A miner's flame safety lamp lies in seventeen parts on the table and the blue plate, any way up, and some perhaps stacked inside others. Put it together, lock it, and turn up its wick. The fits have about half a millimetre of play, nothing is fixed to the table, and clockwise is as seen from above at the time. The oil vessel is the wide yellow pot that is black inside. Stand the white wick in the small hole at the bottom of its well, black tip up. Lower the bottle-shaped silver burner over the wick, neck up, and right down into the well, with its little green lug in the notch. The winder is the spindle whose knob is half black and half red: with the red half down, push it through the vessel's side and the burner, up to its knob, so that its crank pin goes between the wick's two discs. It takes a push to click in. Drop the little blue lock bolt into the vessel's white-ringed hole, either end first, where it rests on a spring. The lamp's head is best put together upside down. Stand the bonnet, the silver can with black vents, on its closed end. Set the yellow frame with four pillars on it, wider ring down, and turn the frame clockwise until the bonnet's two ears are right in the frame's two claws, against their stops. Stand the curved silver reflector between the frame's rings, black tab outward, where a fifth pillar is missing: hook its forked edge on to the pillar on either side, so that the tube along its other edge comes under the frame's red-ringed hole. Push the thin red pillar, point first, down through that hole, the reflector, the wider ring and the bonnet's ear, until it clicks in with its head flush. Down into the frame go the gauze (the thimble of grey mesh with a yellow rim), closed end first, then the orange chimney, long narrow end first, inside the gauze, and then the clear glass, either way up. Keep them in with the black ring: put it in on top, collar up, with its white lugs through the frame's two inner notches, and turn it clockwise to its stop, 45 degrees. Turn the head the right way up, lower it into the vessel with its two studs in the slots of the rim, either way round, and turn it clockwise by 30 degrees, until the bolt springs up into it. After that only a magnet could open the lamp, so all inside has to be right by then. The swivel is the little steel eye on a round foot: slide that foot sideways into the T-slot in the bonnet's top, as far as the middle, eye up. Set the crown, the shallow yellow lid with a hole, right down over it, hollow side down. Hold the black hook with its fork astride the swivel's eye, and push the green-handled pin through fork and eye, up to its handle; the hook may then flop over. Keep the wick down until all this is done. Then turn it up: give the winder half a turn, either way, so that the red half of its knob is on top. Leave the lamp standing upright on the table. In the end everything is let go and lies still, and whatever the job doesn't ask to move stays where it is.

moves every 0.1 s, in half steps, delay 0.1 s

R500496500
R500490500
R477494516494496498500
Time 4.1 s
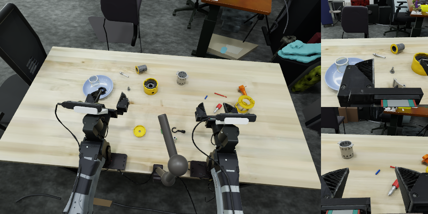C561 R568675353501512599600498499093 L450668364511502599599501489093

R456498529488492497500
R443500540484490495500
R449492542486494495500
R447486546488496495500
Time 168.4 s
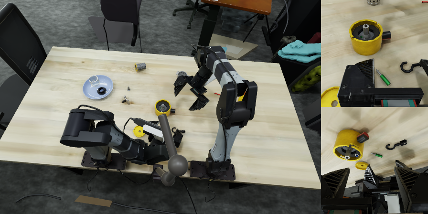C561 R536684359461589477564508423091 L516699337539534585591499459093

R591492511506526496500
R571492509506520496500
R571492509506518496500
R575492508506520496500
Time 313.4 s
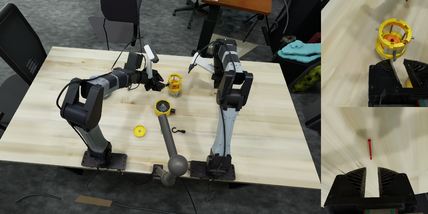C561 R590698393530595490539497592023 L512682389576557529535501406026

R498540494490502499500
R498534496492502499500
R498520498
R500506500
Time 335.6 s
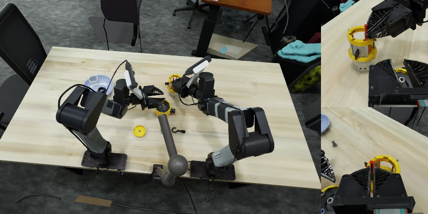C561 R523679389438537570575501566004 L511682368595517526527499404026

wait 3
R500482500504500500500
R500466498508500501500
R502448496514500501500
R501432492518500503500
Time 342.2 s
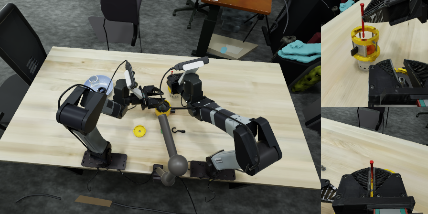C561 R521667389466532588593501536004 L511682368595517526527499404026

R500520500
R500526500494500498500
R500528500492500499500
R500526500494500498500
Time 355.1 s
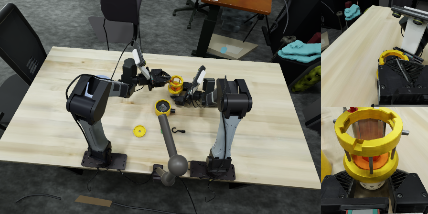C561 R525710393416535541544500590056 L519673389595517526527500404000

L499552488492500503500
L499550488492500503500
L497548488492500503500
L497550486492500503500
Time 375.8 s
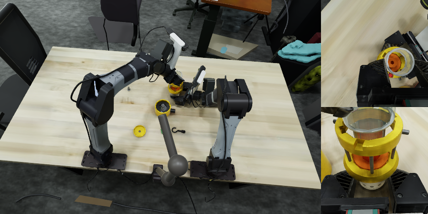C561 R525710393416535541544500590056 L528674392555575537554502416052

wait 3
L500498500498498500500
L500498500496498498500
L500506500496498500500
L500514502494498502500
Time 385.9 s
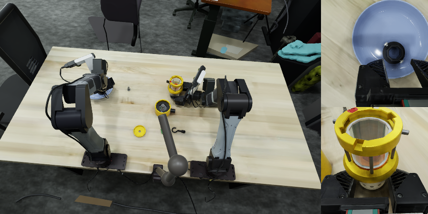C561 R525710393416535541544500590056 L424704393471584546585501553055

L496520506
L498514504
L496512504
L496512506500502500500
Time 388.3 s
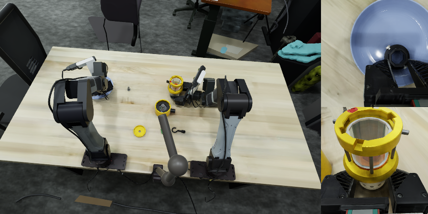C561 R525710393416535541544500590056 L422710394470584546585502552036

L508442531516500503492
L510410521516500503490
L513378513516500503490
L533370514520508503490
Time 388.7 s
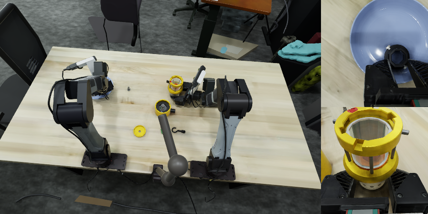C561 R525710393416535541544500590056 L424707393471585544585502552036

L551380516520516501490
L569404507514522499490
L549430508512516499490
L557434514512522499490
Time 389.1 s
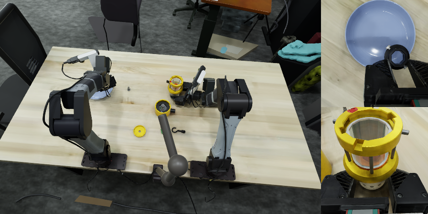C561 R525710393416535541544500590056 L431695392474583549589500546036

L569434513510528499490
L585430514510534499490
L592426517512536499490
L591426513512538499490
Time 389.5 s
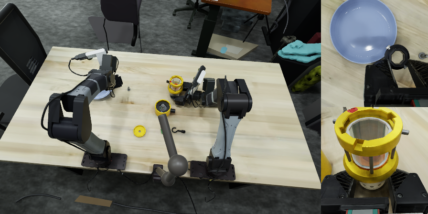C561 R525710393416535541544500590056 L442692391481584551594500534036

L589428511512538499490
L591438509508538499490
L595448511504538500490
L593456509502538500490
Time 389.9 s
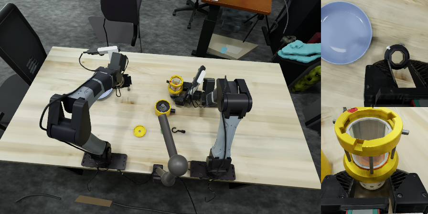C561 R525710393416535541544500590056 L456688391491584554599501516036

L591458509502538498490
L591458505502538500490
L593452505504538498490
L597446507506540498490
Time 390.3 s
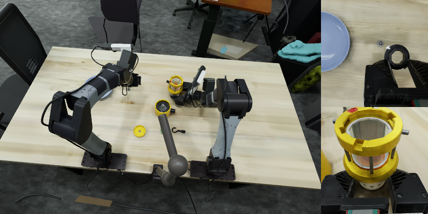C561 R525710393416535541544500590056 L469685390501585553600501497036

L595446505504540498490
L594450503504538498490
L596450503504540498490
L596450501504540498490
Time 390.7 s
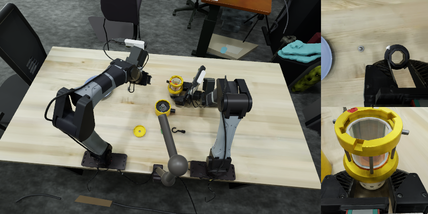C561 R525710393416535541544500590056 L483680390511585552598500479036

L594448501504540498490
L596448499506540496490
L596448499506540496490
L594450497504540498490
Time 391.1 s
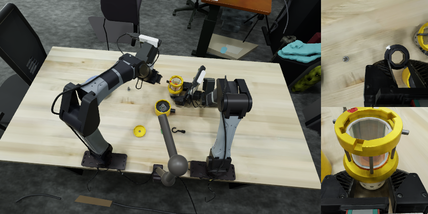C561 R525710393416535541544500590056 L497676390520585549592500461036

L596450497504542498490
L598448497504542496490
L596448495504542496490
L598452499504542496490
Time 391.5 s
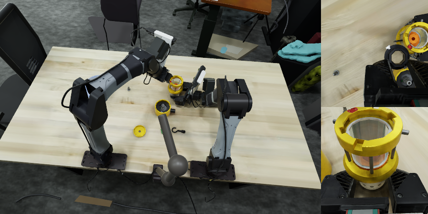C561 R525710393416535541544500590056 L510672389528586544584501445036

L596458503504540496490
L583466504504534496490
L554490502504524496490
L532506502502516496490
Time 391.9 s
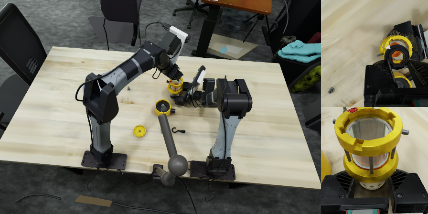C561 R525710393416535541544500590056 L523669390535586538574500432036

L520512505502510498490
L514522501500508500490
L510528497498506502490
L510526497
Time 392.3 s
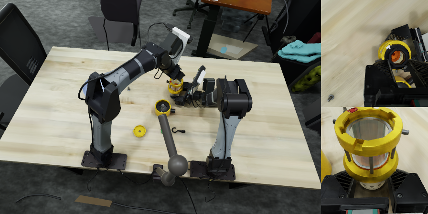C561 R525710393416535541544500590056 L525671392536585538571501430036

L510522497
L510518497
L508520497498504500490
L508518497
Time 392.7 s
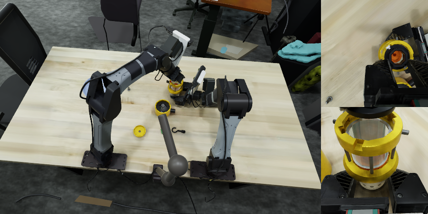C561 R525710393416535541544500590056 L526675392536585537571501430036

L508514497
L508508495
L508504495
L508502495
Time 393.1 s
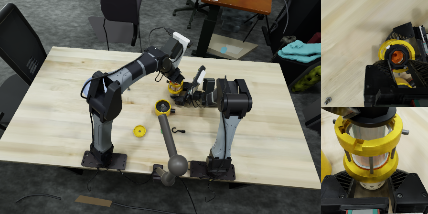C561 R525710393416535541544500590056 L526677392536586537571501430036

L508502495
L508500497
L508500497
L506500498
L506498498
L504496498
L504496498
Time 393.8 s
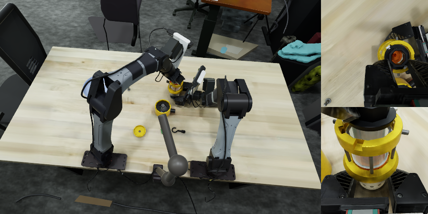C561 R525710393416535541544500590056 L526677392536586536571500429036

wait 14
L500498500
L502500498500500502490
hold
hold
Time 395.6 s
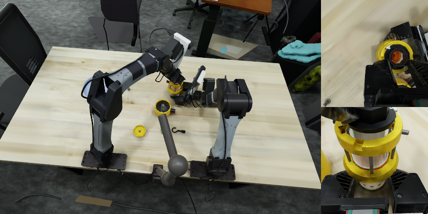C561 R525710393416535541544500590056 L527677391537586536570500429036

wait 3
L498500498
L498500498498502502490
L498504498
L502510502
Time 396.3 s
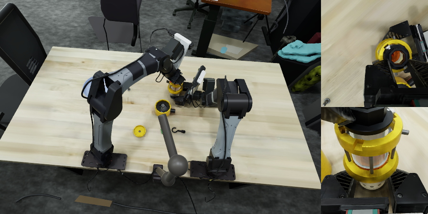C561 R525710393416535541544500590056 L527677390536586535570500428036

L500516502498502502490
L500520502496502504490
L502522502
L502520502
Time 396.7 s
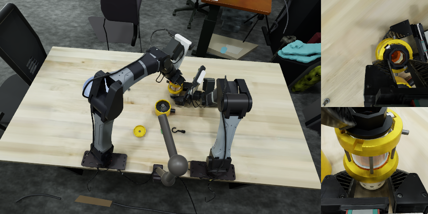C561 R525710393416535541544500590056 L527679391535587534570500428036

L500522500496502504490
L500526500496502504490
L500532500494502504490
L500536500494502506490
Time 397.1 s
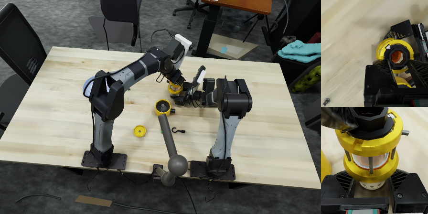C561 R525710393416535541544500590056 L527679391535587534570500428036

L500536500494502506490
L500536500494502506490
L500524498496502504490
L500514498498502502490
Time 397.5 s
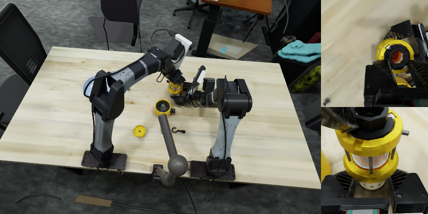C561 R525710393416535541544500590056 L527679391534587534570500429036

L500516498
L500516498
L500516498
L500516498
L500516498
L500516498
L500516498
L498516498
L498516498
L498516498
L498516498
L498514498
L498514498498498502490
L500514500498494500490
L500514498498492502490
L500514498498490502490
L500514496498492502490
L498512496496494500490
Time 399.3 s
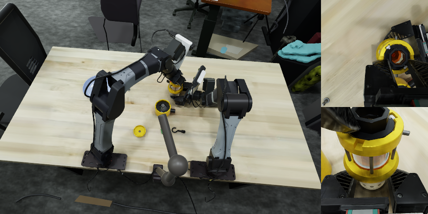C561 R525710393416535541544501590056 L527680391533588535571501429036

L498506496498494498490
L498506496498494498490
L498506496496494498490
L498506494496494500490
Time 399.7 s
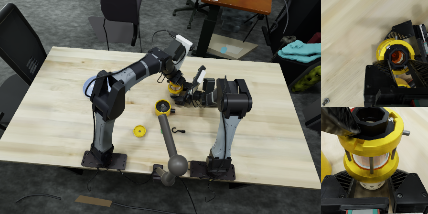C561 R525710393416535541544501590056 L527680391533588535571501430036

L498506496496494500490
L498506496496494498490
L496508502496494498490
L494512506494494496490
L495512508494504498490
L494512506494514498490
L496510506496524498490
L496510504496530498490
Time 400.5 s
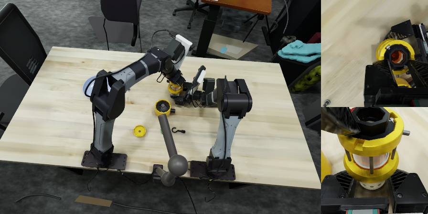C561 R525710393416535541544501590056 L527680391535588533568500427036

L496510504496534500490
L496510504496536500490
L496510502496536500490
L496510502498536500490
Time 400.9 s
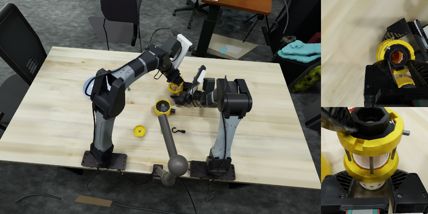C561 R525710393416535541545502589056 L527680392541587526555500416036

L496508502498536500490
L494508502498534500490
L494510502498534500490
L494508502498534500490
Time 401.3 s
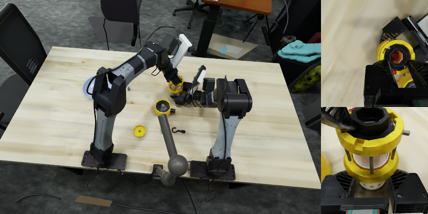C561 R525710393416535541545502589056 L527680392545587518539499408036

L494508502498534500490
L494508504500534500490
L494508504500534500490
L494508504500534500490
